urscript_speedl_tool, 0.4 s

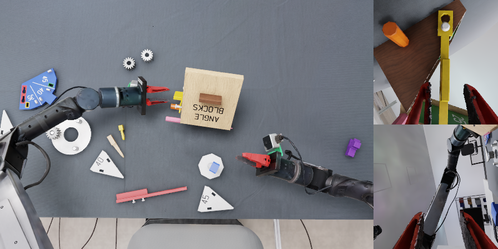R 145 790 -3, -94 -20 28, -26 94 -20, 33. L -80 885 194, 90 42 15, 12 -55 83, 32. Camera 995, -1 99 11, 100 1 0

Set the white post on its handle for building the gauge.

speedl(in_tool([-0.012, 0.143, -0.010, 0.03, 0.40, 1.75]), a=5) # right
rq_move(170) # right
speedl(in_tool([0.000, 0.000, 0.000, 0.00, 0.00, 0.00]), a=5) # left
rq_move(173) # left
